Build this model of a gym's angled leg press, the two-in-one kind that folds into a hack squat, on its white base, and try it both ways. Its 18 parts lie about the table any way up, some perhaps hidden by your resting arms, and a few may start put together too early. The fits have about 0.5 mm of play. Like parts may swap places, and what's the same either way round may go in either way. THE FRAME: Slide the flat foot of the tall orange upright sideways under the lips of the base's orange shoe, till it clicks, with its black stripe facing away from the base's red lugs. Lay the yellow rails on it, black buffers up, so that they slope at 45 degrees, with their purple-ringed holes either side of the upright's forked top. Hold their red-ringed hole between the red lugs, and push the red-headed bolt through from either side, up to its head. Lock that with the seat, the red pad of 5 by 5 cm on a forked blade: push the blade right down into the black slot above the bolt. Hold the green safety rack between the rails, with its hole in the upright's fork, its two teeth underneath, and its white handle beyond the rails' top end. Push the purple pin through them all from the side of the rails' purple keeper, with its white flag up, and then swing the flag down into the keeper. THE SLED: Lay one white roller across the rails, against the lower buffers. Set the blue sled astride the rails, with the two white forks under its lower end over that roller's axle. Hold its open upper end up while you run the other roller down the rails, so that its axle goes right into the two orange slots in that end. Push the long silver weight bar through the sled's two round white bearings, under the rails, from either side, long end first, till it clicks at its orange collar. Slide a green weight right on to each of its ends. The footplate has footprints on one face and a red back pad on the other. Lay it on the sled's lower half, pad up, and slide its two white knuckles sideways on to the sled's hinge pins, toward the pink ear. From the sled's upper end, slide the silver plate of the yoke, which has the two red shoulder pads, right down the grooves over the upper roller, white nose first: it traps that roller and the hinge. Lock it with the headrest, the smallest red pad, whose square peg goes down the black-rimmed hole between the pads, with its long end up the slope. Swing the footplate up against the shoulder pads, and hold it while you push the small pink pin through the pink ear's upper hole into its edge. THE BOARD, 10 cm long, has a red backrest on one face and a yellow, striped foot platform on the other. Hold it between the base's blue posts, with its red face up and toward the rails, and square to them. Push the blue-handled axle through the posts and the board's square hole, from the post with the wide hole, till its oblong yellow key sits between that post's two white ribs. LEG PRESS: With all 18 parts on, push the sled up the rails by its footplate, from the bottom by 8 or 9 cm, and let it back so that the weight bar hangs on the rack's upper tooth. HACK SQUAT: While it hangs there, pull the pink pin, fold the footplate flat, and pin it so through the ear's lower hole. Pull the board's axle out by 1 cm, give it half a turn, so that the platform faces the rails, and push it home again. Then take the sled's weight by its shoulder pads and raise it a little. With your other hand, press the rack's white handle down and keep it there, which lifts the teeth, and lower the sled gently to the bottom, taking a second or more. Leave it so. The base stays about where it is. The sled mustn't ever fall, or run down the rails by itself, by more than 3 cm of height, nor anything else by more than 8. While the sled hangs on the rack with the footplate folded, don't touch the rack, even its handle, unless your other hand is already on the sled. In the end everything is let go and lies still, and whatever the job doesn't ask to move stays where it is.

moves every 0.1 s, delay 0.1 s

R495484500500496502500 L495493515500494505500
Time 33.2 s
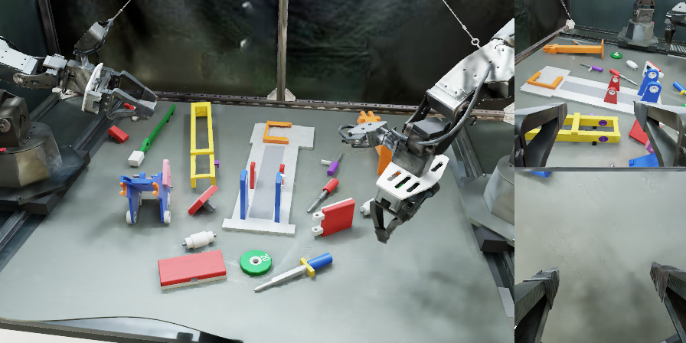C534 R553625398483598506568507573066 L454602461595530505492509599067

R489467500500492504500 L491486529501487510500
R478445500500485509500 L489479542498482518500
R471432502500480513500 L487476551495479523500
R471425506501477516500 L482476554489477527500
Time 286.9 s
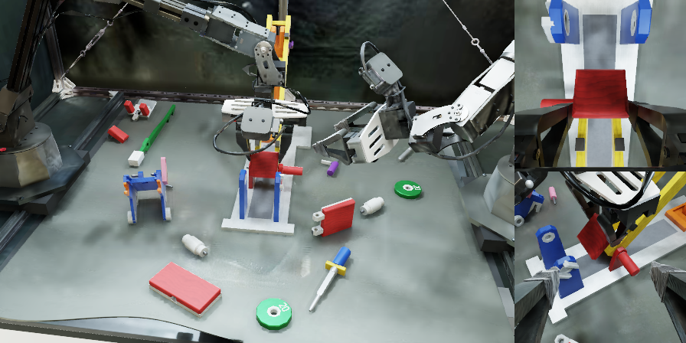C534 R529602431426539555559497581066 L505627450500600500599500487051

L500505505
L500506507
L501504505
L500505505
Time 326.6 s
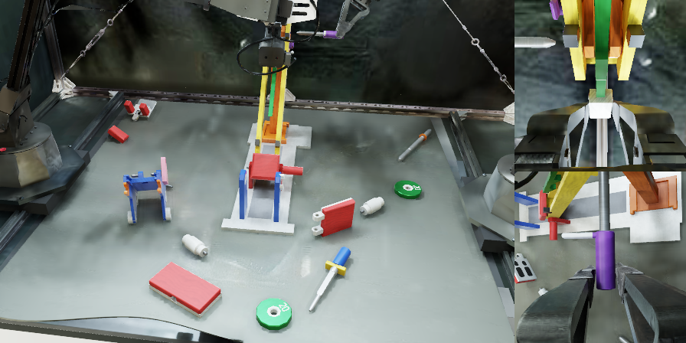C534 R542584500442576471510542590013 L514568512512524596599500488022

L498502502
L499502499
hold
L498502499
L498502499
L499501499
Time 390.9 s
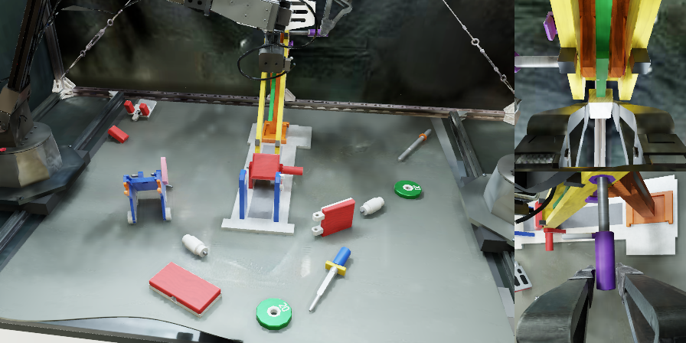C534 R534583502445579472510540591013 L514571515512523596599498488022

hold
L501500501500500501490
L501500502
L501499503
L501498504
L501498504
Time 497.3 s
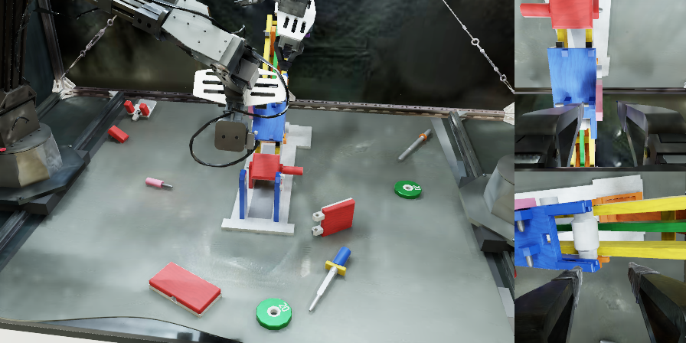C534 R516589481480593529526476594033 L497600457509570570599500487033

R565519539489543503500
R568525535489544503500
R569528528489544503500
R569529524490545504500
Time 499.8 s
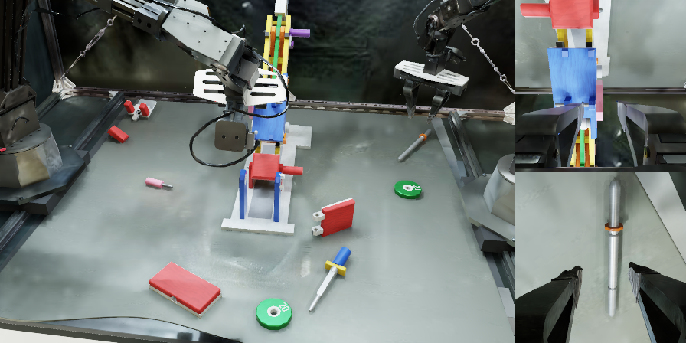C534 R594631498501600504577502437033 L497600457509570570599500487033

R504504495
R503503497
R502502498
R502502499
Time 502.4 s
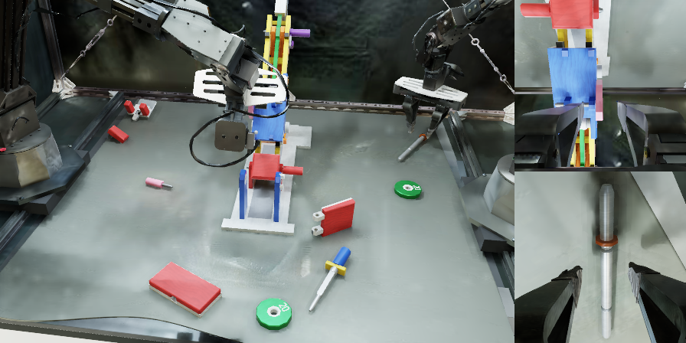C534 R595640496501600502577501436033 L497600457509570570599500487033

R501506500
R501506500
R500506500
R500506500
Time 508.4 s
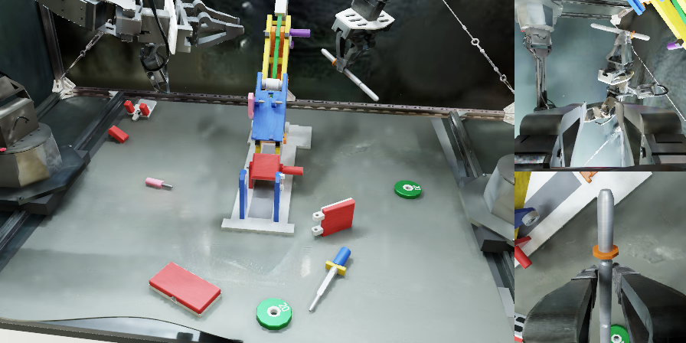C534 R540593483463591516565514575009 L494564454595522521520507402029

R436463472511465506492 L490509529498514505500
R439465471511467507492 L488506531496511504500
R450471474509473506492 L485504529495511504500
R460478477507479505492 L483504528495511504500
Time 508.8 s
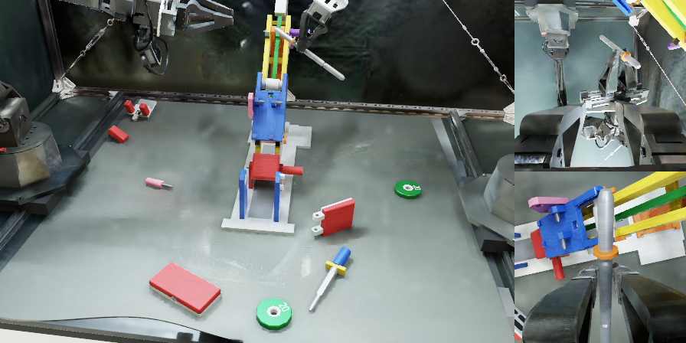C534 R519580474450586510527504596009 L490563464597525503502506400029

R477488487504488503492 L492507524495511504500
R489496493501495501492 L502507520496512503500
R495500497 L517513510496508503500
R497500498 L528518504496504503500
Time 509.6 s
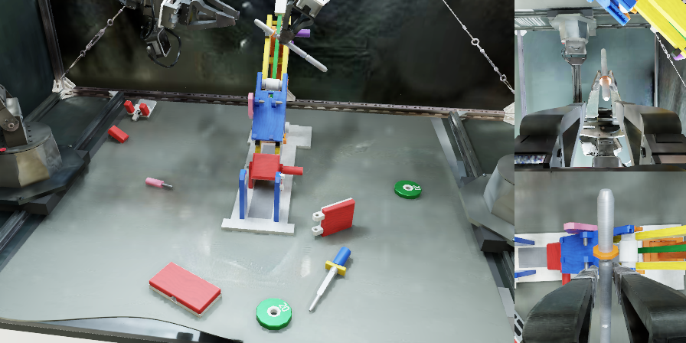C534 R512575470447584507513500599009 L492565471595529486485502401029

R497501498 L504507504
R497501498 L504507504497499502500
R497500498 L504507504
R498499499 L505507503
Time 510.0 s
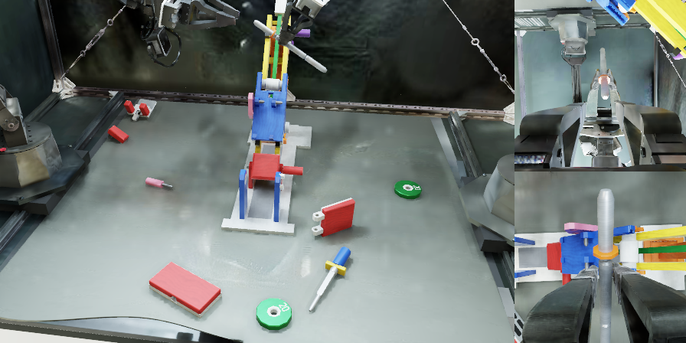C534 R511576470447584507513500599009 L492565471595529486485502401029

L504507503
L504507504
L504507504
L504507504
L505507503
L505507503
L504508504
L504508504
L504508504
L504508504
L504508503
L504508503
L504508503
L504508504
L504508504
L503506503
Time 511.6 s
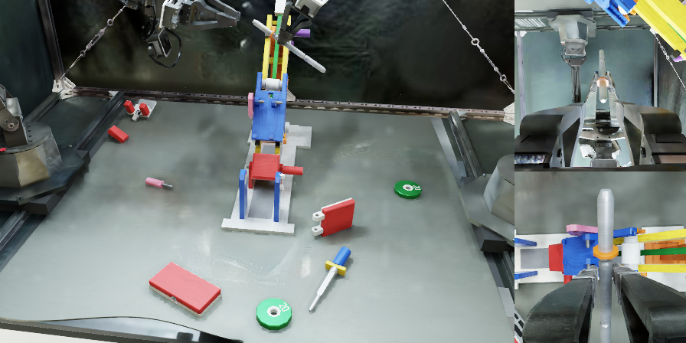C534 R511576470446584507513500599009 L493566471595530486485502401029

L503505503
L503505503
L502503502
L502502502
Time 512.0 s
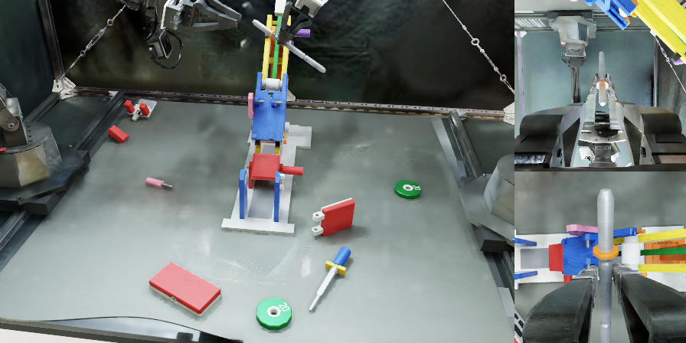C534 R511576470447584507513500599009 L493567471594530486485501401029

L502502502
L508504501
L514506501
L519506500500499500500
L520506499
L519507498
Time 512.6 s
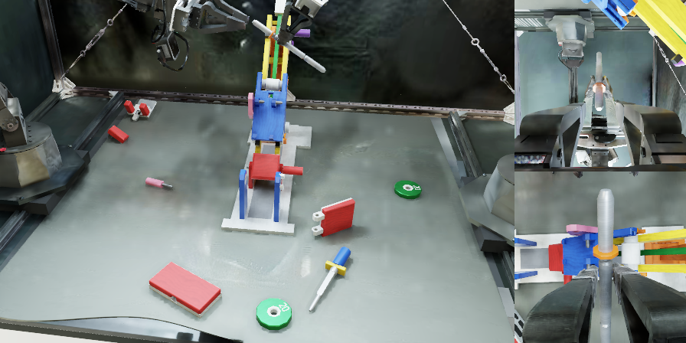C534 R511576470447584507513500599009 L497568471595530487486500401029

L516506499
L512505499
L510504499
L510504499
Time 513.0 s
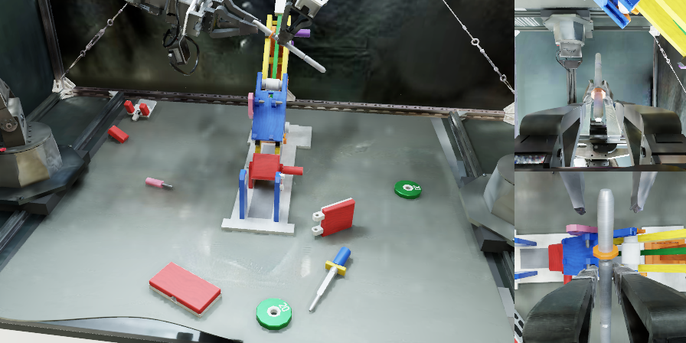C534 R511576470447584507513500599009 L502569471595530488487500401029

L510504499
L507504499
L507503498
L508504499
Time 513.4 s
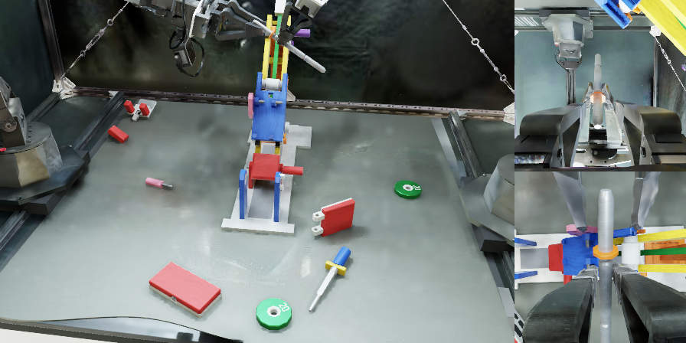C534 R511576470447584507513500599009 L505570471595530488487500401029

L506503498
L503502499
L502501499
L502501500
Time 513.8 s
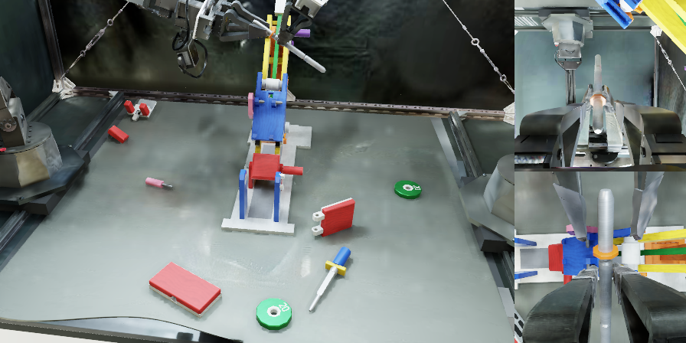C534 R511576470447584507513500599009 L506571470595530488487500401029

L502502500
hold
L501502500
L501502500
L501502500
L501502500
L501502500
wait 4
L500500500500500499471
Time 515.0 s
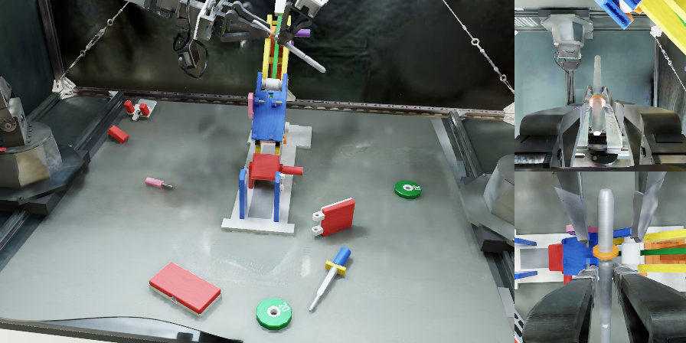C534 R511576470447584507513500599009 L506571471595530488487500401029

L500500500500500499471
L500501500499499500486
L500501501499499500492
L499501501499499500492
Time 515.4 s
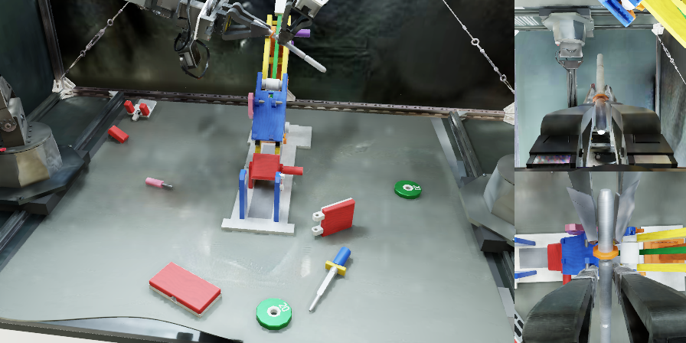C534 R511576470447584507513500599009 L507571470595529487486501401008

L499501501499499500492
hold
hold
L499501501
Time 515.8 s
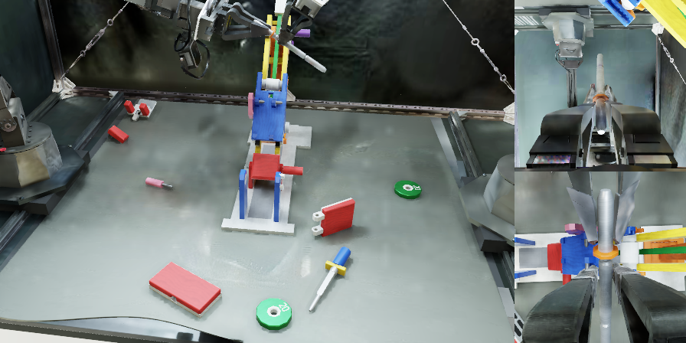C534 R511576470447584507513500599009 L507571470595529487486501401008

L499501501
hold
R499500499500500500516
R499500499500500500516
R499500500500500500512
R501501502
R502500504
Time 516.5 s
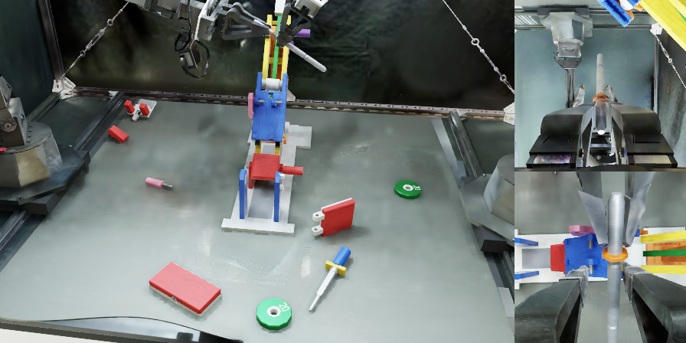C534 R510576469446584506512500599023 L507571470595529488487501401008

R502500504
R502500504
R502500504
R502500504
R502500504
R502500503
R502500503
R502500503
R502500503
R502500504
R502500503
R501500503
hold
hold
hold
R501500502
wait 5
R504494501
R507489500
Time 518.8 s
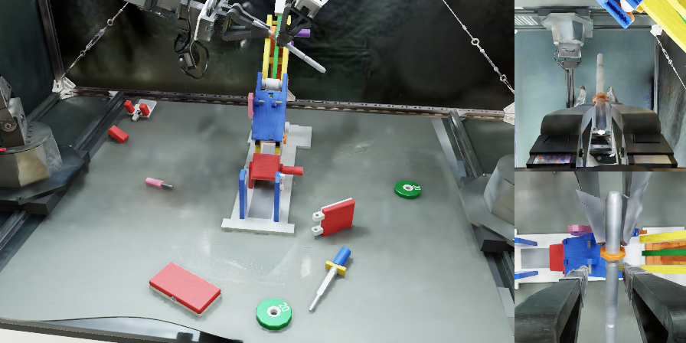C534 R511576469447584507512500599024 L507571470595529488487500401008

R511481500
R514474500
R517471498
R518469498
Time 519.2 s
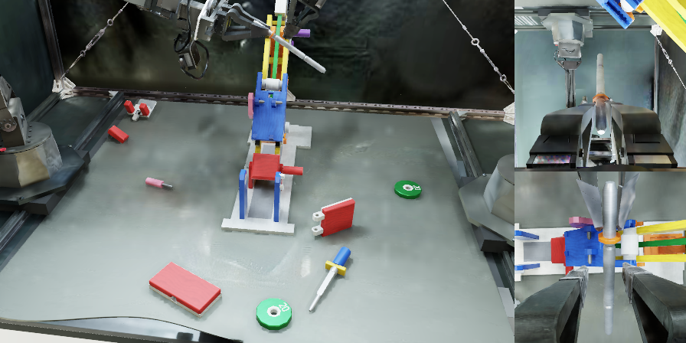C534 R514571469448585506512500599024 L507571470595529488487500401008

R512479499
R506488500
R502495500
R501496500
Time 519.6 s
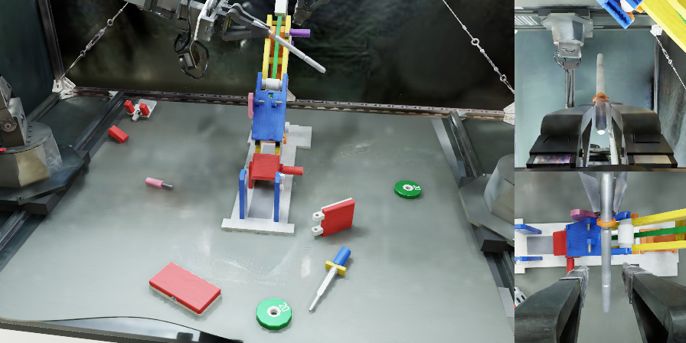C534 R518565469447585507512500599024 L507571470595529488487500401008

R501496500
R501496499
R500498500
hold
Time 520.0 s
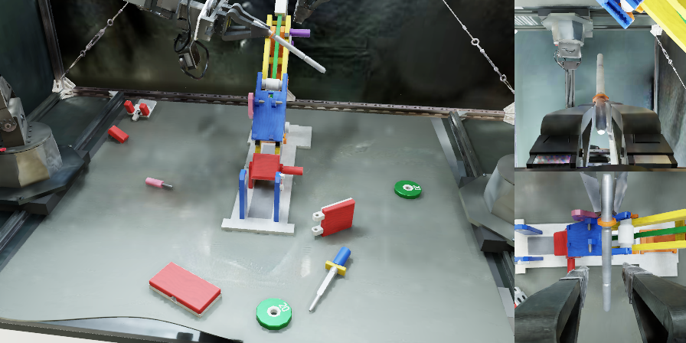C534 R518564469447584507512500599024 L507571470595529488487500401008

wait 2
L494487502493499501492
L489474505486498503492
L479469513476495504492
L471472520470492506492
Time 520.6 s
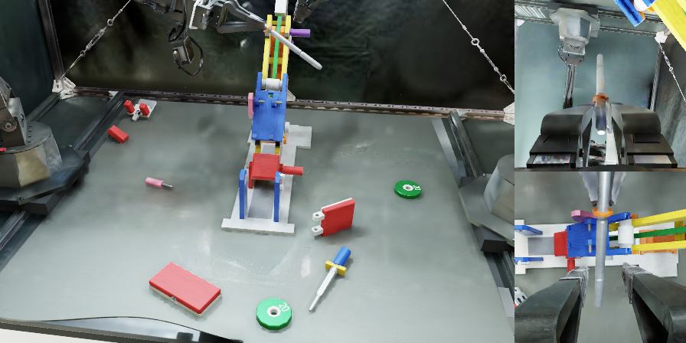C534 R518564469447584507512500599024 L504567470594531485489484402008

L461483524462489511492
L456490524458487513492
L453504522454485517492
L452517520451483520492
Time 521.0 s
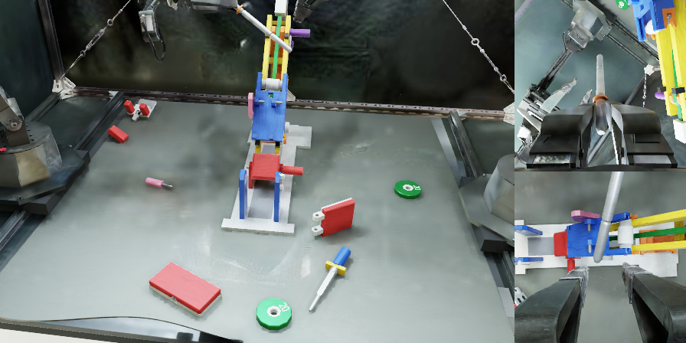C534 R518564469447584507512500599024 L490561477592536481509437423008

L455535517449481521492
L459547515448480522492
L464557511447480520492
L467563508445480518492
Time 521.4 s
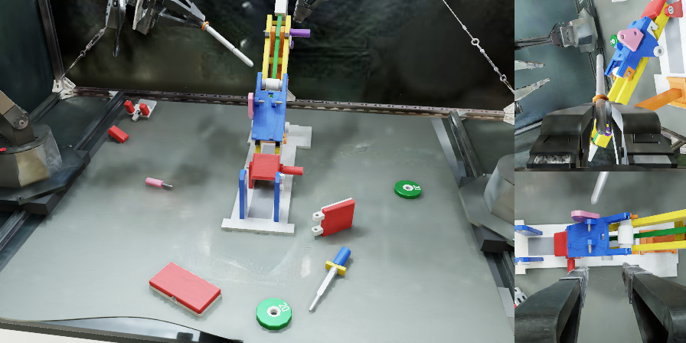C534 R518564469447584507512500599024 L474573483585546477542412480008

R499495501501501495540 L472568505443478513492
R497488501503501490540 L475569502442476510492
R484504504508505481529 L477566498443473506492
R472521506512508475510 L479564496443470504492
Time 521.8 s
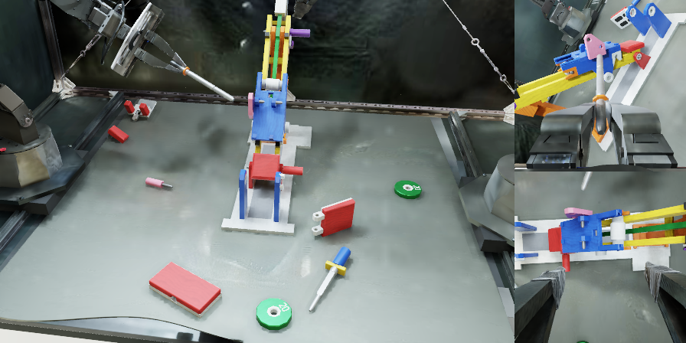C534 R517562471453588511515496599061 L464597485585542469553431550008

R462539503518512474500 L483555493447468503492
R460547502522515476500 L486547491451468503492
R459551496526514480500 L497535490462473503492
R460553491529513484500 L506527490470478503492
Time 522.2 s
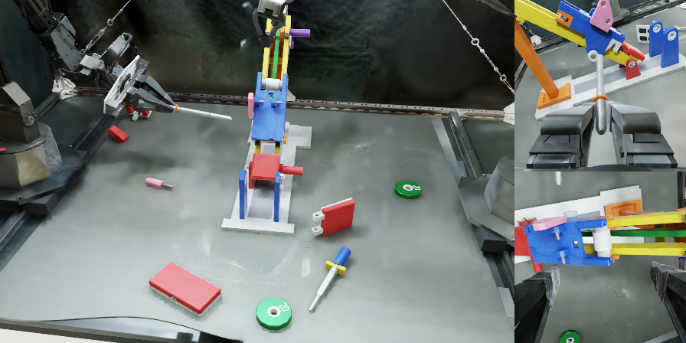C534 R505575472485593534526471592066 L459615483593530480527478594008

R462550484532511490500 L512517491482488502492
R462548479534508493500 L513510492491495502492
R464542474533503497500 L512505495496498502492
R467537471531500500500 L512504496
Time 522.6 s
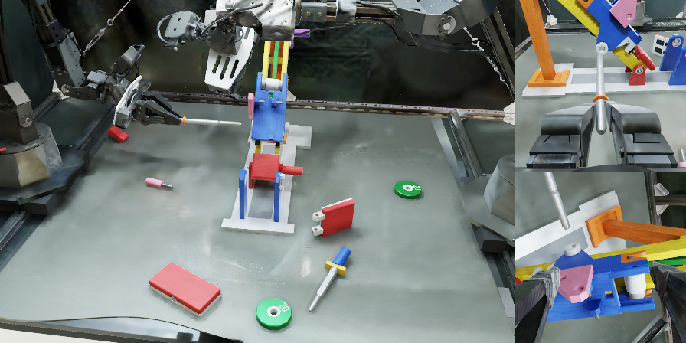C534 R491595467503575566531436570066 L463620480595529488513498599008

R475526475525498503500 L508503497
R481518478520497503500 L504502499
R489506488512498503500 L501502501
R495499495507499502500 L500502500
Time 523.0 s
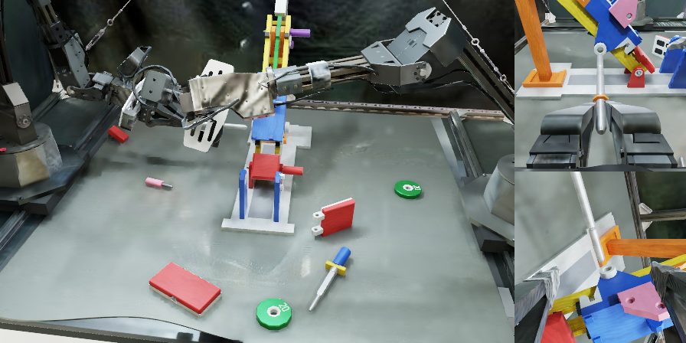C534 R483607459502555584531420552066 L465620479595529488513499599008

R498493499504500502500
R499493499503500502500 L500502499
R499493499 L500502499
R499493499 L500502500
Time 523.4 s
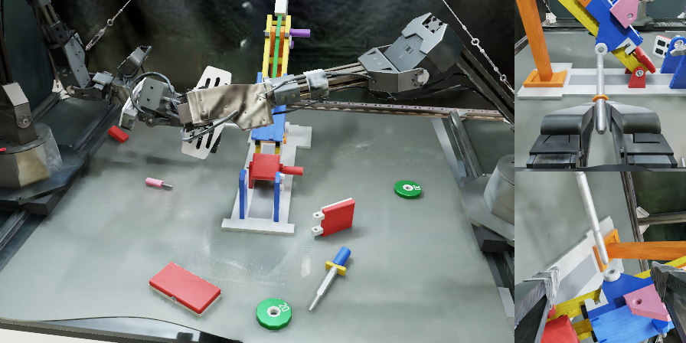C534 R482607458501552585531419550066 L465620479595530488513500599008

R500494499 L500502499
R500494499 L500502499
R499493499 L500502499
R500493499 L500502499
R500493499 L500502499
R500493499 L500502499
R500493499 L500502499
R500493499 L500502499
R500493499
R500493499
R500495498
R500496497
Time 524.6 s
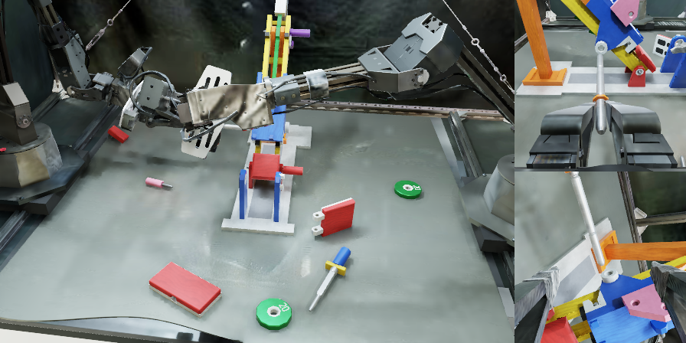C534 R482607459501551586532418548066 L465621479595530488513500599008

R500497498
R500497498
R500497498
R500497498
R500497498
R500498498
R500497499
R500497499
R500497499
R503484502496502507500 L501498500500501498492
R507470505491505513500 L502497499499502496492
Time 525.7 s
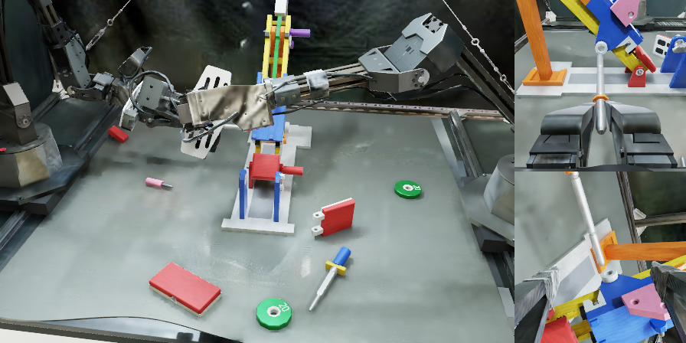C534 R482606458500551586532419548066 L466621479595529488513500599008

R514462511485509523500 L502497499499501497492
R520464516481513530500
R525472519479516532500
R528477516478517531500
